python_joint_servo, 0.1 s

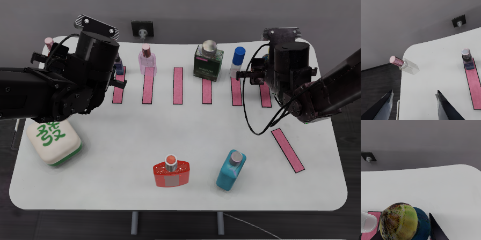R joints 15 120 47 38 12 7, 470 -220 57, 81 0 -58, 1 -100 1, 35. L joints -30 101 49 8 -42 5, 410 197 146, 77 31 -56, -3 -85 -52, 50. Camera -5 -5 691, 45 -1 -89, 0 -100 1
right.servo_j([0.263, 2.102, 0.829, 0.668, 0.205, 0.116])
right.gripper.move(0.035)
left.servo_j([-0.522, 1.756, 0.851, 0.133, -0.736, 0.082])
left.gripper.move(0.050)

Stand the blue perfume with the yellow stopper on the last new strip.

right.gripper.move(0.024)
left.servo_j([-0.449, 1.798, 0.842, 0.198, -0.680, -0.060])
left.gripper.move(0.049)
